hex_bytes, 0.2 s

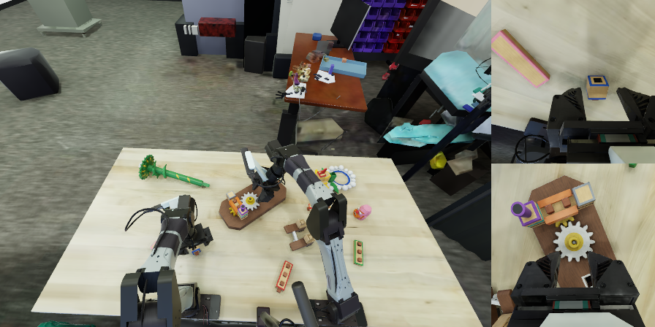R 61 774 459, -48 87 -11, -22 0 98, 48. L -179 835 255, 2 100 0, 91 -2 41, 62. Camera 865, 2 78 63, 100 -2 0

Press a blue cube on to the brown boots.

8008008008008008007A0800800800800800800565
